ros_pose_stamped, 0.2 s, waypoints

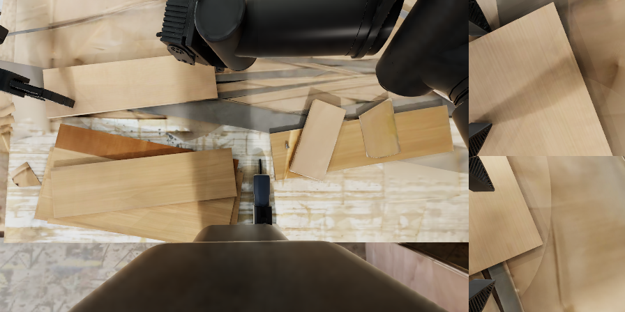R 462 108 50, 27 4 -96, -26 -96 -12, 103. L 356 583 -9, -5 -17 -98, -26 -95 18, 103. Camera 146 14 561, 5 -2 -100, 0 -100 2
right_pose: {position: {x: 0.4625, y: 0.1080, z: 0.0499}, orientation: {x: -0.981, y: 0.137, z: -0.132, w: 0.041}}
right_gripper: {position: 0.1030}
left_pose: {position: {x: 0.3559, y: 0.5831, z: -0.0086}, orientation: {x: 0.987, y: -0.132, z: -0.014, w: 0.089}}
left_gripper: {position: 0.1030}

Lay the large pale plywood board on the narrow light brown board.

right_pose: {position: {x: 0.4797, y: 0.1049, z: 0.0061}, orientation: {x: -0.977, y: 0.141, z: -0.153, w: 0.044}}
right_gripper: {position: 0.1029}
left_pose: {position: {x: 0.3524, y: 0.5897, z: -0.0044}, orientation: {x: 0.990, y: -0.129, z: -0.009, w: 0.059}}
left_gripper: {position: 0.1027}
